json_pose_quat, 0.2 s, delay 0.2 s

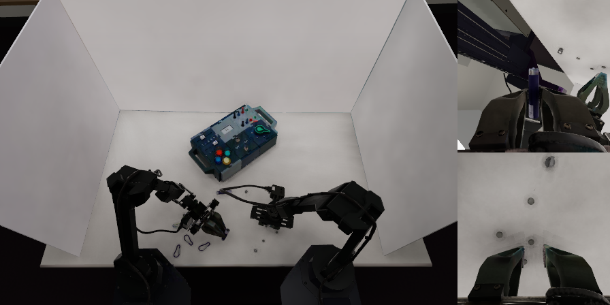R 181 -126 31, 3 12 -99, 27 95 12, 21. L 130 36 110, -59 -72 -37, 80 -45 -40, 12. Camera -127 5 1078, 51 0 -86, -3 -100 -2
{"right": {"position": [0.181, -0.126, 0.031], "rotation": [0.009, 0.138, 0.989, 0.061], "gripper": 0.021}, "left": {"position": [0.130, 0.036, 0.110], "rotation": [0.122, 0.651, 0.508, -0.550], "gripper": 0.012}}

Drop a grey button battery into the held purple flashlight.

{"left": {"position": [0.140, 0.041, 0.122], "rotation": [0.292, 0.622, 0.509, -0.518], "gripper": 0.000}}
